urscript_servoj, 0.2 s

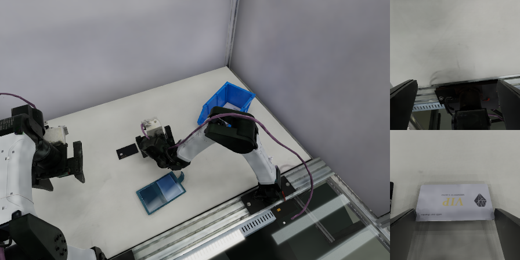R joints 52 120 62 27 50 23, 389 2 41, 94 -3 -33, -2 -100 4, 85. L joints -2 85 86 -83 2 9, 247 303 200, 16 -4 -99, -17 -99 1, 87. Camera -178 82 815, 56 -26 -79, -43 -90 0
servoj([0.9146, 2.1008, 1.0799, 0.4630, 0.8657, 0.3948]) # right
rq_move(8) # right
servoj([-0.0282, 1.4905, 1.5083, -1.4485, 0.0350, 0.1532]) # left
rq_move(2) # left

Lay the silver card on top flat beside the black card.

servoj([0.9007, 2.1070, 1.0621, 0.5149, 0.8186, 0.3762]) # right
rq_move(16) # right
rq_move(0) # left
